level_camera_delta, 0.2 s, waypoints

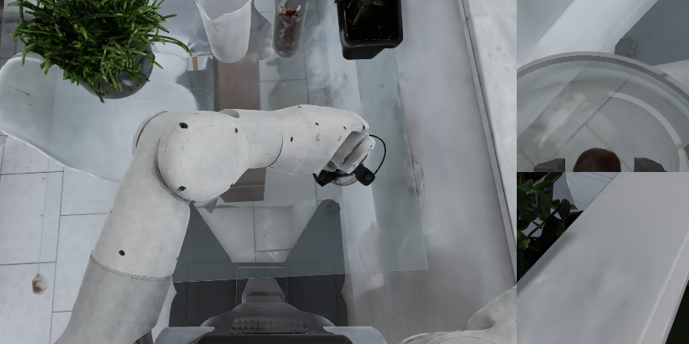R 514 446 404, -41 56 72, 87 -1 49, 80. L 207 815 198, 24 97 2, -69 18 -70, 29. Camera 855, 0 97 22, 100 0 0

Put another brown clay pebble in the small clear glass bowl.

L488473500500500500501
